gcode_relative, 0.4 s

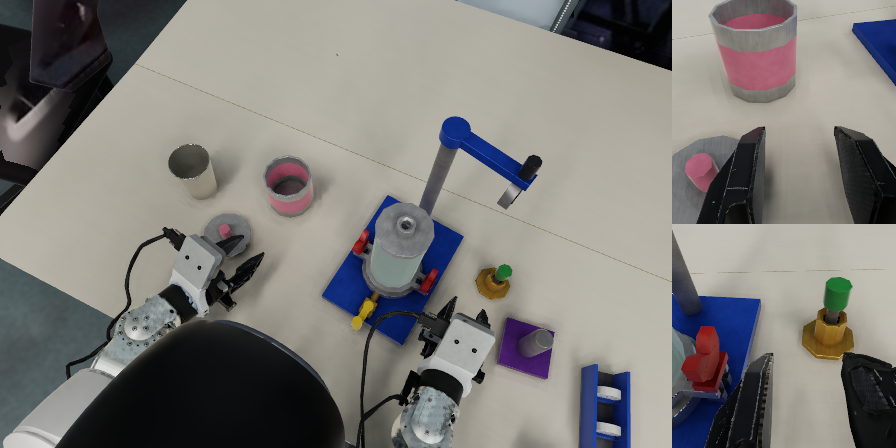R 311 -102 69, 95 7 -31, 7 -100 -1, 34. L 236 194 54, 94 -15 -30, -16 -99 0, 35. Camera 92 -37 697, 34 21 -92, 52 -85 0

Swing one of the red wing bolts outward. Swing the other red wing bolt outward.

T1 G91 G1 X-14.0 Y13.6 Z-2.2 A0.1 B-1.0 C3.5 S33.5
T2 G91 G1 X24.5 Y-39.8 Z5.7 A-0.1 B-1.3 C-8.0 S36.1
